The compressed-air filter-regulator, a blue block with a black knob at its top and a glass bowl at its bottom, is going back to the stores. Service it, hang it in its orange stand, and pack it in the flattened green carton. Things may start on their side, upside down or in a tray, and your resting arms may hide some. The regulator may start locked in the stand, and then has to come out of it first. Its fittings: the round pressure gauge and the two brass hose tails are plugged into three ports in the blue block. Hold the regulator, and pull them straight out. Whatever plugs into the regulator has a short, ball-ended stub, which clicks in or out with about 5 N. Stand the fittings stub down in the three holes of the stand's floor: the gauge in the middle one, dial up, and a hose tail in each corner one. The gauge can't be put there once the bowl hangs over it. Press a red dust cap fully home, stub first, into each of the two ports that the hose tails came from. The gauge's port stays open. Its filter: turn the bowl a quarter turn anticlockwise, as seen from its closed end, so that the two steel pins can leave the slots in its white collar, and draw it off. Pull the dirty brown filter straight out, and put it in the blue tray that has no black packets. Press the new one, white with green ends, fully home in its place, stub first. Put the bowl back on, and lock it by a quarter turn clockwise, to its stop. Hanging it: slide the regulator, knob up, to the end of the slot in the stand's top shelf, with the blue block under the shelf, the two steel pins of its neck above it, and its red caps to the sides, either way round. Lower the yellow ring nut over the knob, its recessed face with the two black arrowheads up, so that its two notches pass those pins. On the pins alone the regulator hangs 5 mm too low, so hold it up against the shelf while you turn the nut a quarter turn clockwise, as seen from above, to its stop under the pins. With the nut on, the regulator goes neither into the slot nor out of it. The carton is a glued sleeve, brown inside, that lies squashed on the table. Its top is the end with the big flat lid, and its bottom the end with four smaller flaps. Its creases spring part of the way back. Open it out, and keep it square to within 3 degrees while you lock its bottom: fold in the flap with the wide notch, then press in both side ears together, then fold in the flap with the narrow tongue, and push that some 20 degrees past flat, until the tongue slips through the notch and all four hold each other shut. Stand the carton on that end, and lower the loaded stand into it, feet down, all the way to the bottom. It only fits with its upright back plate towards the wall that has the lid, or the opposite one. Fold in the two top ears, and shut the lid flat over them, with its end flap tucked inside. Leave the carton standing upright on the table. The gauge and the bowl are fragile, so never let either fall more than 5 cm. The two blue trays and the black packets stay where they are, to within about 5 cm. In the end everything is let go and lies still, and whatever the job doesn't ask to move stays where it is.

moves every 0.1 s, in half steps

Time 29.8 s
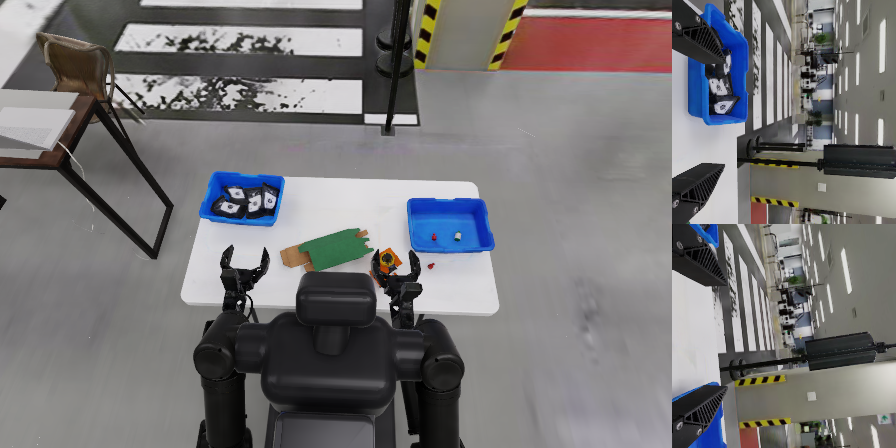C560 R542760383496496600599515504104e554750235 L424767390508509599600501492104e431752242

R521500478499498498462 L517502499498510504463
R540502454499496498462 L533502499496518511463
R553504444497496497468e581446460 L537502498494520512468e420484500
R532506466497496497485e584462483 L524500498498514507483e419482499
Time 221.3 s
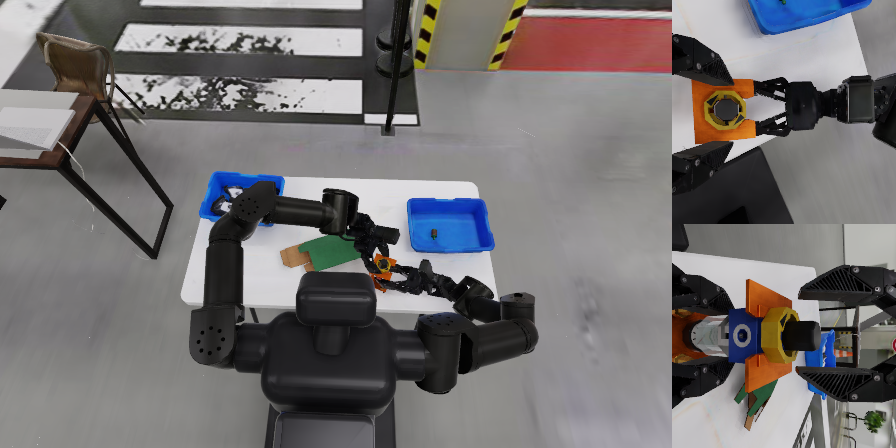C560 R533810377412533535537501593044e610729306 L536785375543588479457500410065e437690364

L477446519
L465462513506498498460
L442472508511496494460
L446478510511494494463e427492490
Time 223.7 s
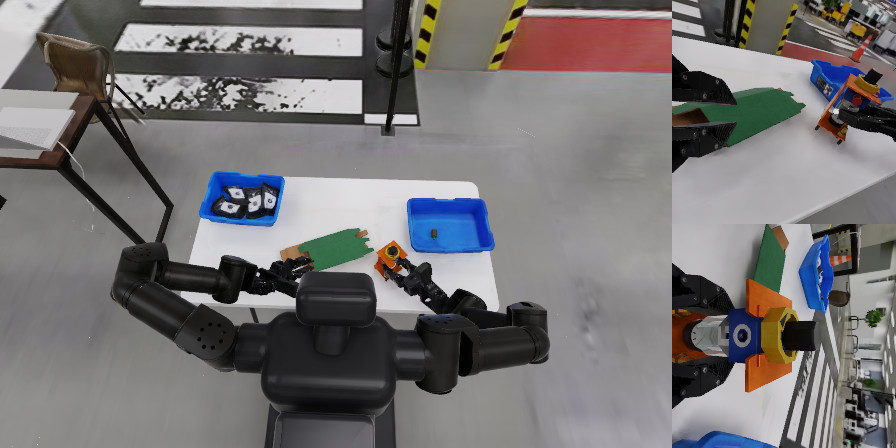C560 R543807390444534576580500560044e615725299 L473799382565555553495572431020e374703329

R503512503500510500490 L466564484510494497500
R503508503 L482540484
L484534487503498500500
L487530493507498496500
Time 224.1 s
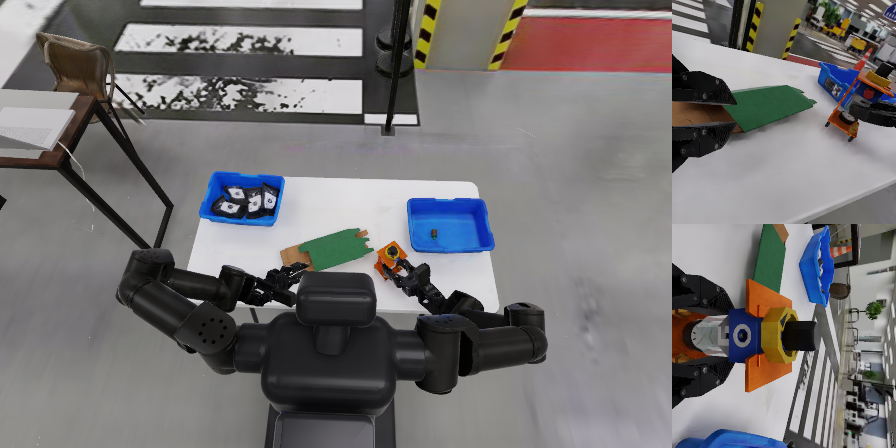C560 R543808390447534578582500557044e614726300 L469806381564550558499577436020e375708330

L486534489506498498500
L485530491504498499500
L491522492
L492520494503500500500
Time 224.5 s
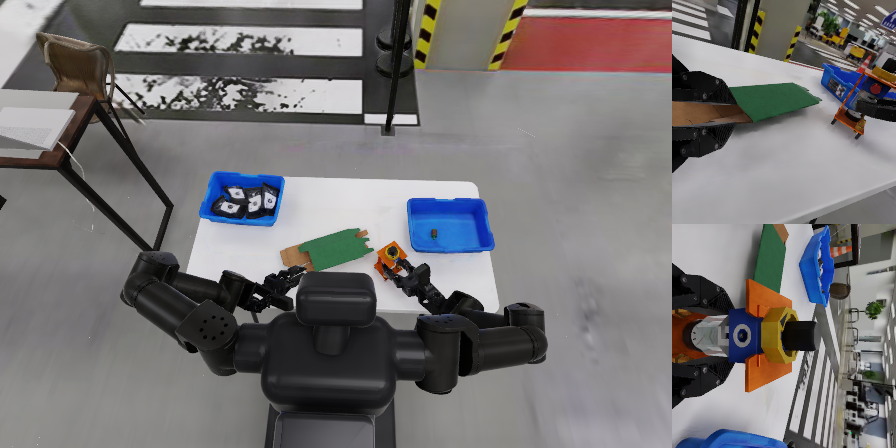C560 R543808390447534578582500557044e614726300 L467810380564547561501579438020e376711330

L493516495504500499500
L492518494504498499500
L493518495
L496512495
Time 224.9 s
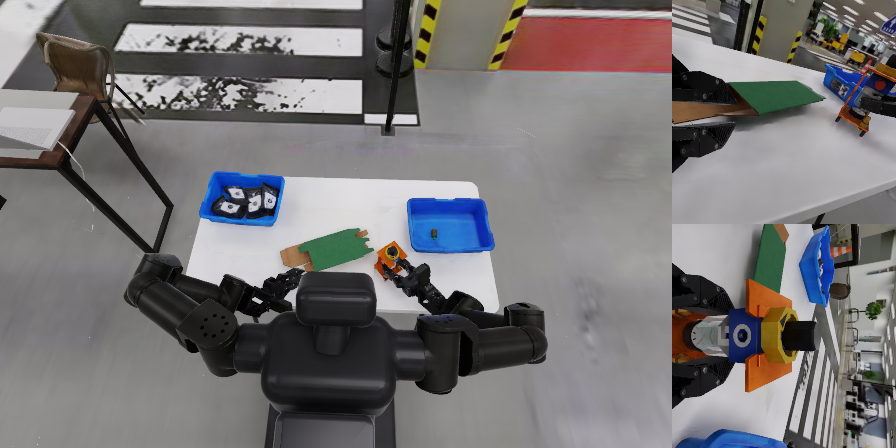C560 R543808390447534578582500557044e614726300 L465814379564545563503580440020e377713331

hold
hold
hold
R500502500 L510508510503500500500
R500504500 L517514517506500501500
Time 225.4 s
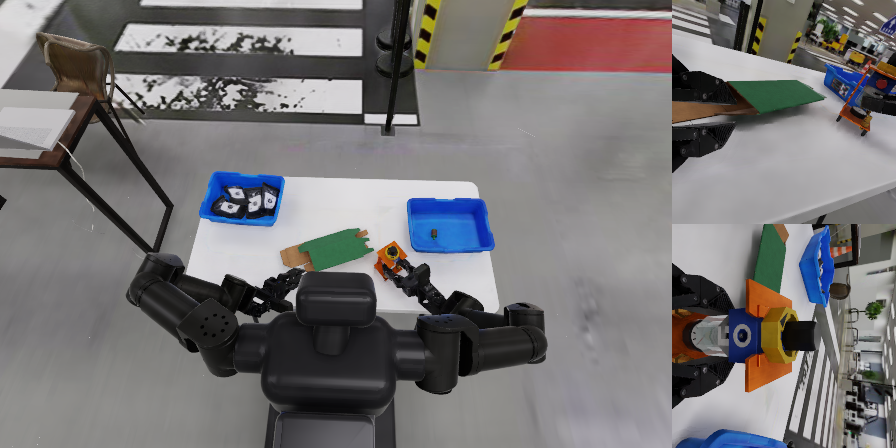C560 R543808390447534578582500557044e614726300 L466815381564544563502581441020e378715332

R500506500 L518512516
R500504500 L513512513
R500504500 L513508513503498500500
R500504500 L512508511
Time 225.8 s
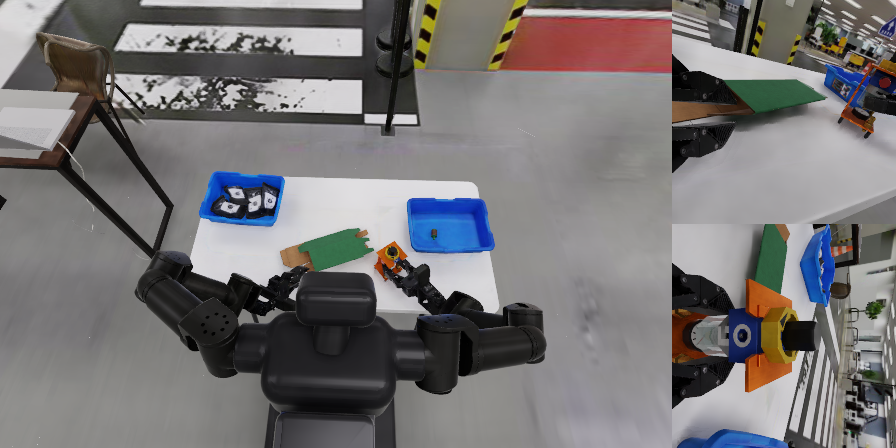C560 R543809390447534578582500557044e613727300 L469817383563543565503582443020e382717334

R499504498 L512508508
L510508510
R499502498 L508504506
R500506500 L503502503
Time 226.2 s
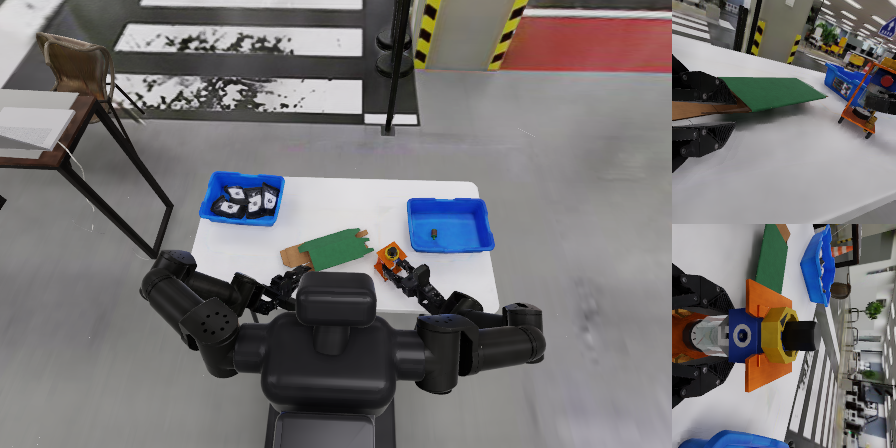C560 R543810390447534578582500557044e613727300 L470818384563543565502582443020e383719335

R500508500
R500506497
hold
hold
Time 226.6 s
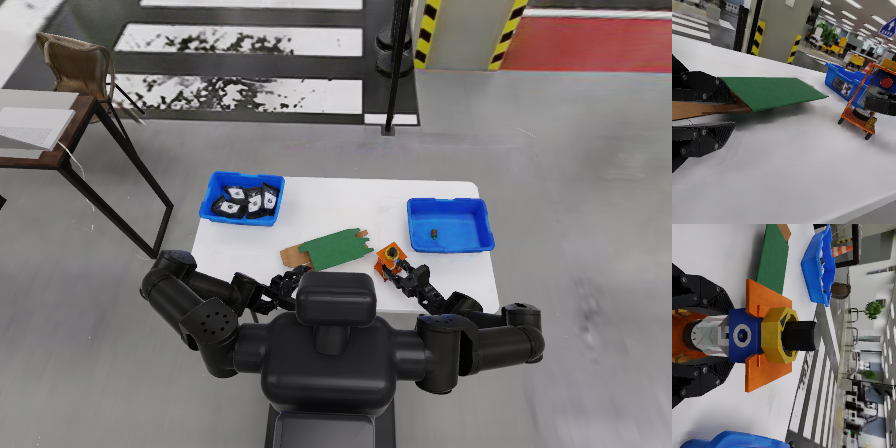C560 R543810390447533578582500557044e613728300 L470818384563543565503582443020e384719336

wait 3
R500504500 L506504508503500500500
R500506500 L513508515
R499506498498500501519 L510506510501500502479
R500506497498500501519 L503502503500500500479
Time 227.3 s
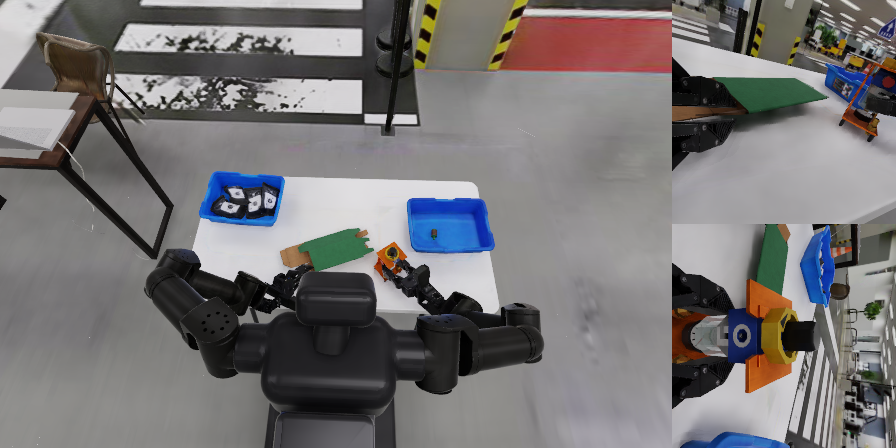C560 R543810390446533578582500557050e613728300 L472819386563542565503583444008e385720337

R502504499499500498517 L499502498500500500487
R503508497497500497507
R503508497
R506508498
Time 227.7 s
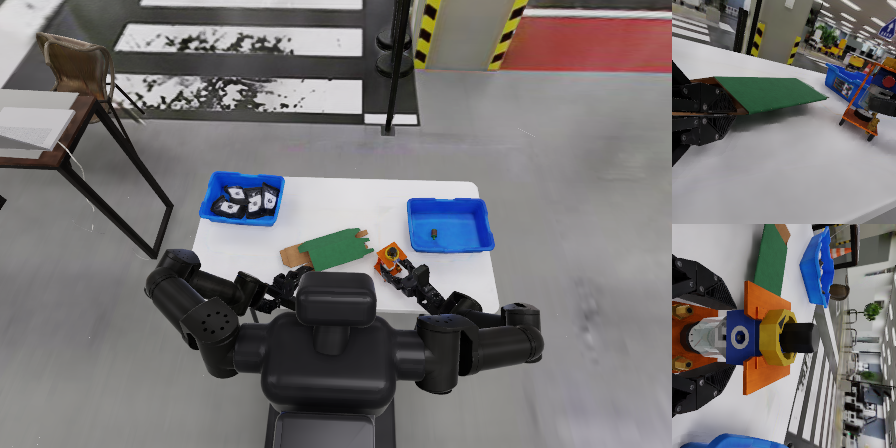C560 R543810390446533577582500557062e613728300 L472819386563542565503583444002e385720337

R504506499
R503506497
hold
hold
R514494479
